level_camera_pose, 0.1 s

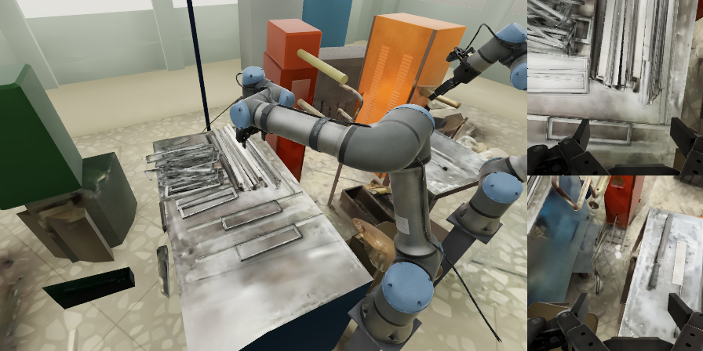R 731 469 1074, -31 87 38, 79 1 61, 87. L -40 609 924, -2 99 17, 86 -7 51, 87. Camera 894, 0 65 76, 100 0 0
R683617519469587538579501561087 L490652481498599517586493551087

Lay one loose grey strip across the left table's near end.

L495675504500600509587496549088
